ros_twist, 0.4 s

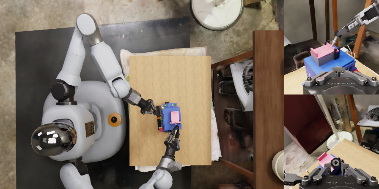R 546 -64 344, 39 77 -51, 68 -61 -40, 22. L 470 15 306, 67 -58 -48, -65 -76 2, 0. Camera 343 132 1992, 2 1 -100, 99 -12 2

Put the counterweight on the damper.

right_twist: {linear: {x: 0.001, y: 0.015, z: -0.022}, angular: {x: 0.00, y: 0.00, z: 0.00}}
right_gripper: {position: 0.000}
left_twist: {linear: {x: 0.000, y: 0.000, z: 0.000}, angular: {x: 0.00, y: 0.00, z: 0.00}}
left_gripper: {position: 0.000}
